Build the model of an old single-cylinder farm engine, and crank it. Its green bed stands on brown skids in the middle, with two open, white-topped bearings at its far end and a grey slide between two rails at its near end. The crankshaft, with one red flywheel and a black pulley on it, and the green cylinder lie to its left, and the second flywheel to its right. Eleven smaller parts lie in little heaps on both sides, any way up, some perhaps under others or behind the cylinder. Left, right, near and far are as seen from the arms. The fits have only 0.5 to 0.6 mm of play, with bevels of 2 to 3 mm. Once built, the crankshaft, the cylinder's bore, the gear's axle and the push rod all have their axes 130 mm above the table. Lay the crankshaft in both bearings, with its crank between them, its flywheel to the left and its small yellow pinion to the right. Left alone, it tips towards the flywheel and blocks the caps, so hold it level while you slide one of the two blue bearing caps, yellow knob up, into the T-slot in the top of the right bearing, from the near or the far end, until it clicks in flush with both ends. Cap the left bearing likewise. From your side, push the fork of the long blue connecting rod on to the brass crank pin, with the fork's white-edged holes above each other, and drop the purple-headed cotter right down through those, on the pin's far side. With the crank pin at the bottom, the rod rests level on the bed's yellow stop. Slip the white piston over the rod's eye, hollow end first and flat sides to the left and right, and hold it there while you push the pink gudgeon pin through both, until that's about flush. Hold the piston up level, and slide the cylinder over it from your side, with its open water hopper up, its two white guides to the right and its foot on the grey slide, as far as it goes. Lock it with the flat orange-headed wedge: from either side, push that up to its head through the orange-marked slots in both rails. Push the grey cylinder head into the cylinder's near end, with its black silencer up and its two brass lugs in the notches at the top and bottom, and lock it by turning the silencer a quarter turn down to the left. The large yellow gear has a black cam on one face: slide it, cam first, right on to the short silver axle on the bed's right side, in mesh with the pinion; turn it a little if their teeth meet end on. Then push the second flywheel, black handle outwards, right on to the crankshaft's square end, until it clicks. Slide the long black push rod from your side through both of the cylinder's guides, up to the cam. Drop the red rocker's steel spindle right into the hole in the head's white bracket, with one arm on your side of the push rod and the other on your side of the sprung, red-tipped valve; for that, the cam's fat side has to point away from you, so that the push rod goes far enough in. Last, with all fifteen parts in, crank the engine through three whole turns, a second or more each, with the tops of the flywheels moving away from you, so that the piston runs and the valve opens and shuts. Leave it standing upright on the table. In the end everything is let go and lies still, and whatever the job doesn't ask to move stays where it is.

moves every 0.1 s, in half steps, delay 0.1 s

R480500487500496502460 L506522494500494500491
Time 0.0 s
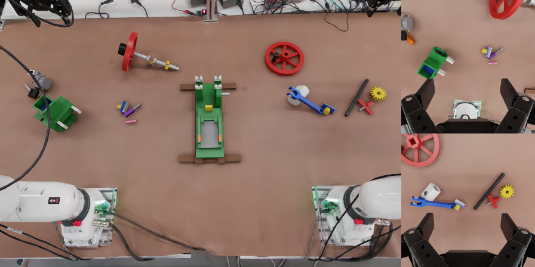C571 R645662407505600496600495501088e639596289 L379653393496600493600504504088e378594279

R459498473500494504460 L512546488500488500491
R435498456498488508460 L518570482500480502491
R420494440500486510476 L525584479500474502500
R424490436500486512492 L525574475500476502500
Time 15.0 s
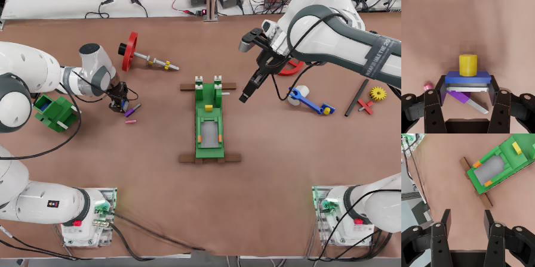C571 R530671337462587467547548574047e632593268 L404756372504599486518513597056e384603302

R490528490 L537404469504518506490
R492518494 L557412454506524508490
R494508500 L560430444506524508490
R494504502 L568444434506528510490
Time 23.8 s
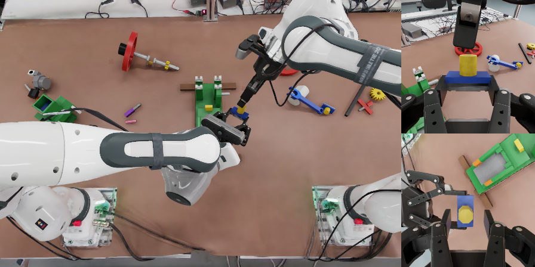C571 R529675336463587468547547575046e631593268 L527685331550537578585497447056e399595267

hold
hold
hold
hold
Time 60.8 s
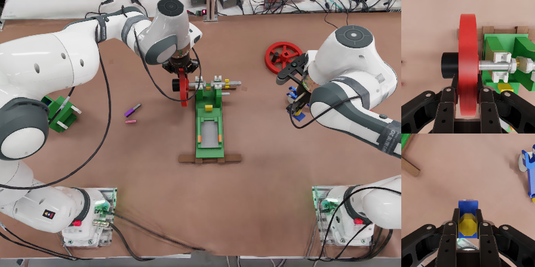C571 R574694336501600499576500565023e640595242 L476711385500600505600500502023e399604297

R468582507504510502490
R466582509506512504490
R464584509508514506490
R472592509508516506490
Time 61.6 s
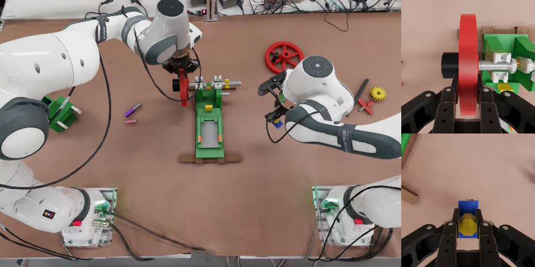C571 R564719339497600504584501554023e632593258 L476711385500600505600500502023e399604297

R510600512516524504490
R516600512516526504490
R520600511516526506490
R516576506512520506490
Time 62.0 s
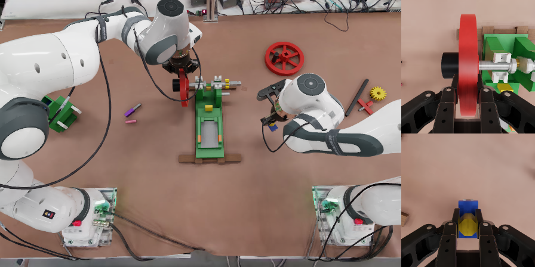C571 R565735342496599512591499541023e627593269 L476711385500600505600500502023e399604297

R510570500510516506490
R502562498508512506490
R498546494506510506490
R496544488502506506490
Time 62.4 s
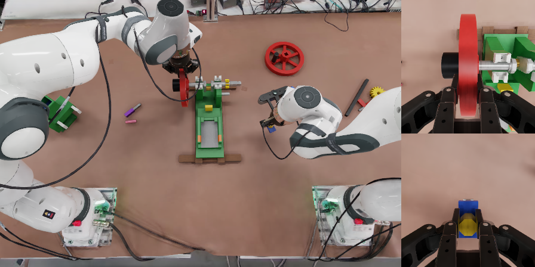C571 R567744344495599516594499535023e626595280 L476711385500600505600500502023e399604297

R496540488
R494528492
R494526494
R492524494
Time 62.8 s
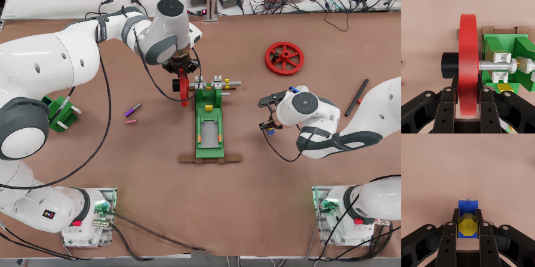C571 R567748343496599516594499534023e626596286 L476711385500600505600500502023e399604297

R492518492
R490518488
R488516486
R488516486
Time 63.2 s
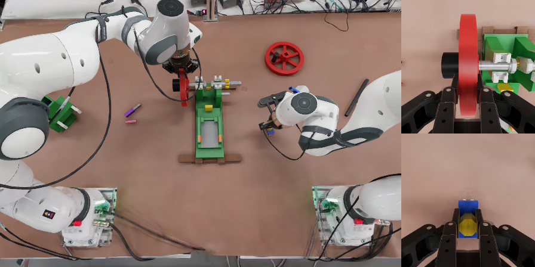C571 R567751344496599516594499534023e626598290 L476711385500600505600500502023e399604297

R490518486
R490518486
R490520484
R488514484
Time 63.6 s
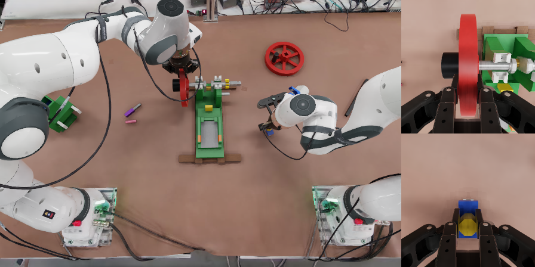C571 R568753344496598517594498534023e625599293 L476711385500600505600500502023e399604297

R488510484
R488504484
R490500484
R490500484
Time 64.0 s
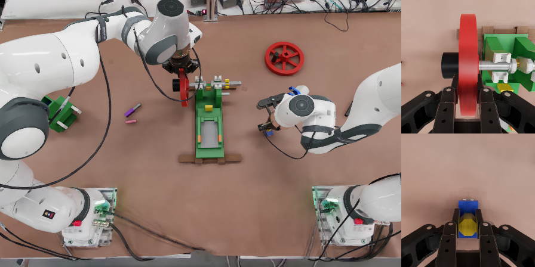C571 R567754344496599516594499534023e625600295 L476711385500600505600500502023e399604297

R490500484
R490500484
R490500484
R492500484
R494500484
R498500486
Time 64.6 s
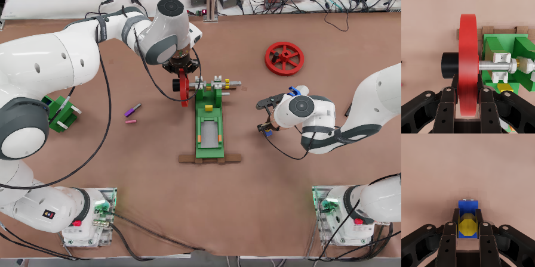C571 R566754344494598517594500534023e625600295 L476711385500600505600500502023e399604298

R502500488
R502500488
R504500488
R502500488
R504500488
R504500488
R504500488
R502500488
R502500488
R504500488
R504500490
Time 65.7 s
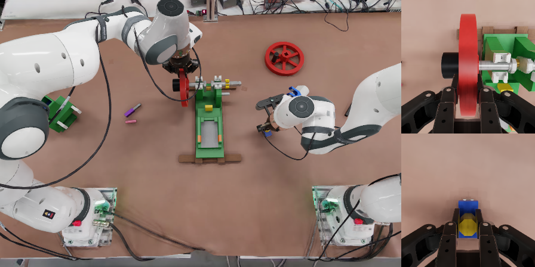C571 R566754344494598517594500534023e624600295 L476711385500600505600500502023e399604298

R504500490500500500520
R504500490500500500520
R504500490500500500520
R504500492500500500512
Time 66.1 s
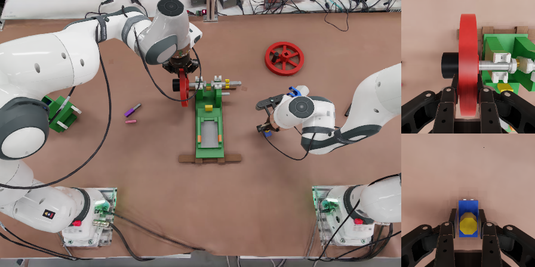C571 R566754343494598517594500534042e624600295 L476711385500600505600500502023e399604298

R504500492
R504500492
R504498492
R504498494
R504498494
R504498494
R504498494
R504498494
R504498494
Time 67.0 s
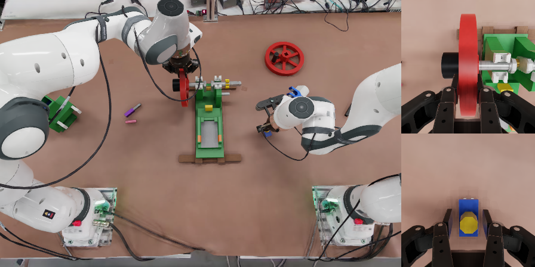C571 R566754343494598517594500534042e624600295 L476711385500600505600500501023e399604298

R504498496
R504496498
R502496500
R502496500
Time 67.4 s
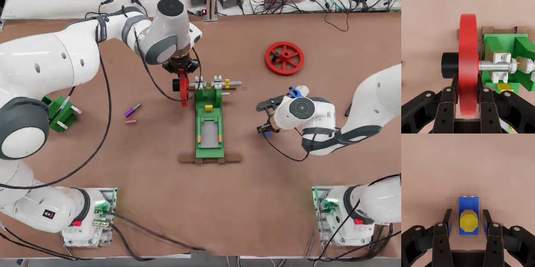C571 R566755342494599516594501534042e624599294 L476711385500600505600500501023e399604298

R502496502
R502496502
R502496500
R502496500
R502496500
R502496500
R502496500
R502484500
R502474498
R502458498
R506442496
R516430494498506498500
R528424491496514496500
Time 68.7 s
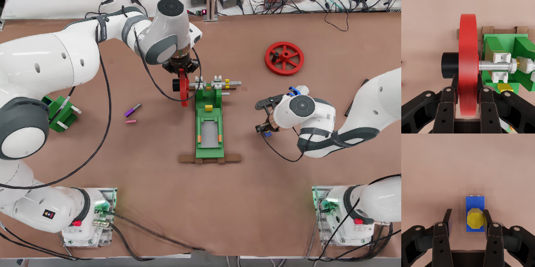C571 R563750341491599514595504531042e625598289 L476711385500600505600500501023e399604298

R532434489490526494500
R532442485486534494500
R526454487482538494500
R516464486478540495500
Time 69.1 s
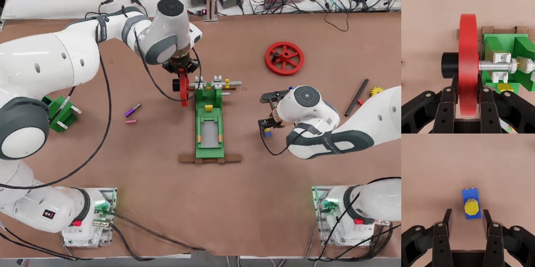C571 R567742340495599509599504513042e625594277 L476711385500600505600500501023e399604298

R506470492476542497500
R494472500474544499500
R488476506474546501500
R486480510472548503500
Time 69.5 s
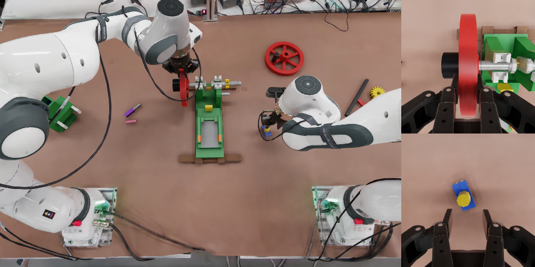C571 R569739340497600499600503491042e626594274 L476711385500600505600500501023e399604298

R484492512470548503500
R484502512470548503500
R480520507472540505500
R476532501474532505500
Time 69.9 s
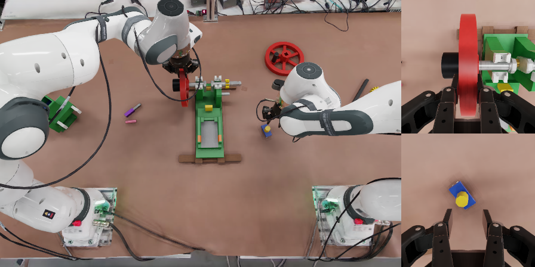C571 R569737342496600491595500468042e626594277 L476711385500600505600500501023e399604298

R476536497478524505500
R476534495482516506500
R476528495486508506500
R476524497490504506500
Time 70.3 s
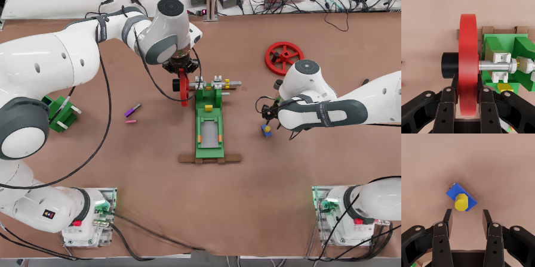C571 R569742341495599485591498459042e626596283 L476711385500600505600500501023e399604298

R478524499492504506500
R480524501494504506500
R480520501494502506500
R482516502494502504500
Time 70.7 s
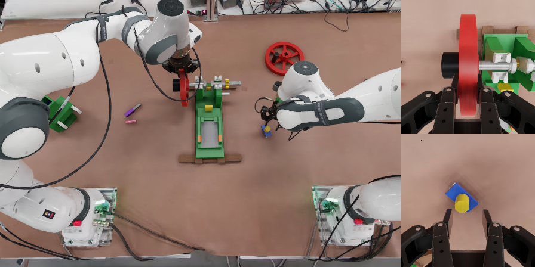C571 R568744341494599484591499458042e625596285 L476711385500600505600500501023e399604298

R484510502494500504500
R484508504496500504500
R484506506
R484506504
R484506504
R484506504
R484506504
R484506504
R484506504496500504500
R486506502
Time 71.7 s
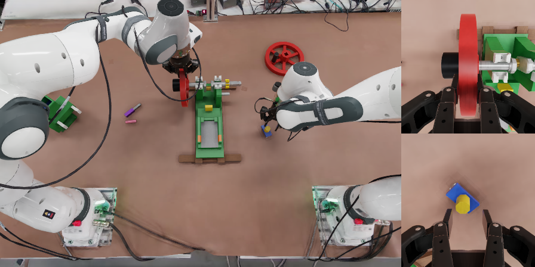C571 R568745341494598484591499458042e625597287 L476711385500600505600500501023e399604298

R488506502
R490504500
R492502500
R494502502
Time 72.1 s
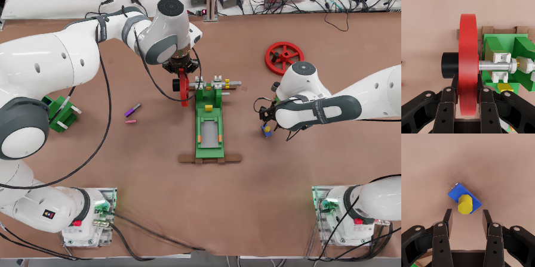C571 R567745341493598483591499458042e625597288 L476711385500600505600500501023e399604298

R494500502
R494500502
R494500500
R494502500
R494502500
R494502500
R494502500
R494502500
R492506498
R490510494500502504500
R490516494
R492520492
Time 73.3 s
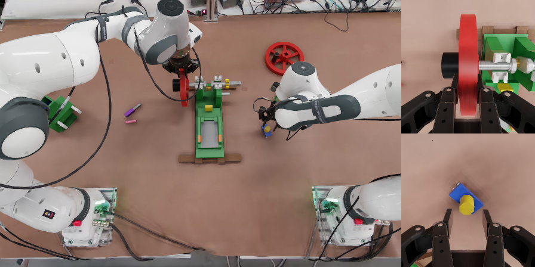C571 R566746341492598483591500458042e625598290 L476711385500600505600500501023e399604298

R496522490
R498524490
R500524490
R502524490
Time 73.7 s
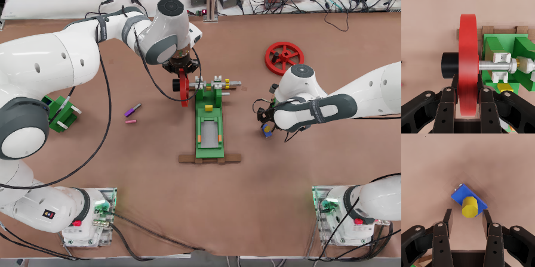C571 R565750341490598482590501457042e625599293 L476711385500600505600500501023e399604298

R504522492
R506522492
R508516494
R508518494
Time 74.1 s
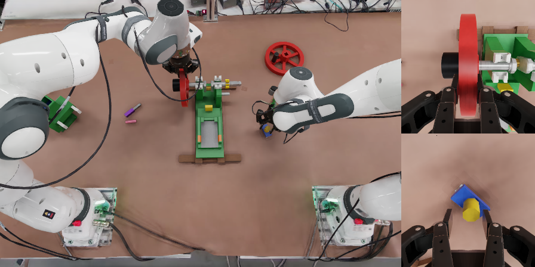C571 R564752340490598482590501457042e624600295 L476711385500600505600500501023e399604298

R508518494
R508516494
R506512494
R506506494
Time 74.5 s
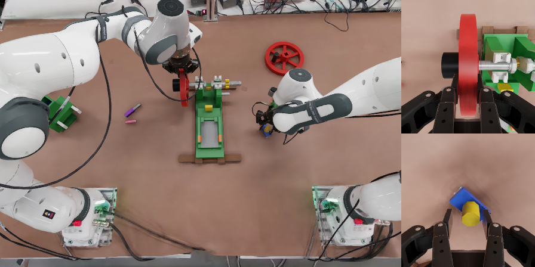C571 R565755340490598482590501457042e624601297 L476711385500600505600500501023e399604298

R506502496
R506500496
R508500496
R508500498
R508500496
R506500496
R506500496
R506500496
R506500496
R508500498
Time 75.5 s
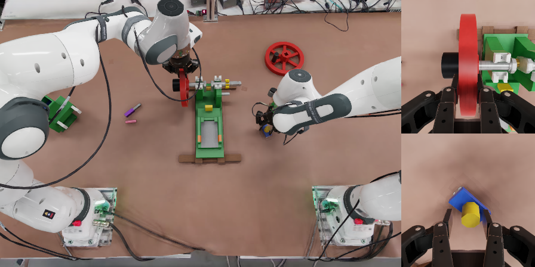C571 R565755340490598482590501457042e624601298 L476711385500600505600500501023e399604298

R506500496
R506500496
R506500498500498498460
R508498498500498498460
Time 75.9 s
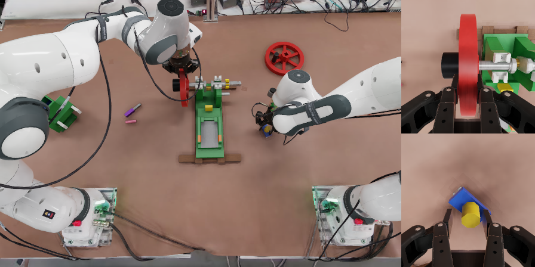C571 R565755340491598482590501457034e624601298 L476711385500600505600500501023e399604298

R508498498500498498460
R506500498500498498475
R506500496500498498478
R506500496500500498478
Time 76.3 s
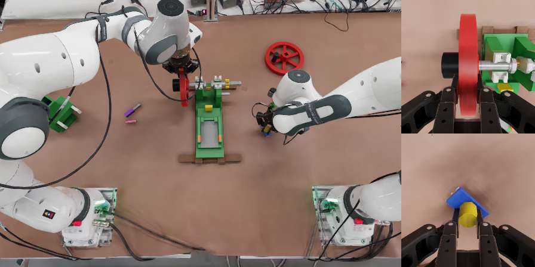C571 R565755340491598482590501457022e624601297 L476711385500600505600500501023e399604298

R506500496500500498478
R506500496
R506500496
R504500496
R504500496
R504500496
R506500496
R504500496
R506500496
R506500496
R506500496
R506500496
R506500496
R506500496
R506500496
R506500496
R506500496
R506500496
R506500496
R506500496
R506490496
R506478496
R506464496
R506448496
R496426498
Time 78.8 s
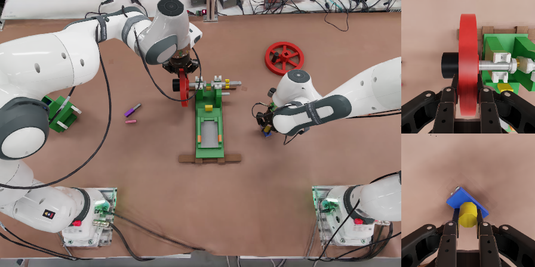C571 R565754340492598482590500457022e624600296 L476711385500600505600500501023e399604298

R486410498
R456400497
R430400494
R414410494500502502490
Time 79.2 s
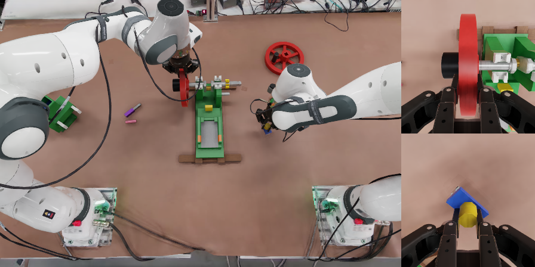C571 R561744340493598483591499458022e624598290 L476711385500600505600500501023e399604298

R404422493
R404432493498506504490
R434452496498504504490
R434456500496506502490
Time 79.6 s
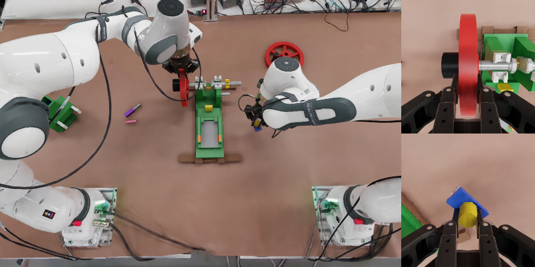C571 R548735339491598484590501456022e622597286 L476711385500600505600500501023e399604298

R430458504496508502490
R414454508496512502490
R430466508496508502490
R426470512496510502490
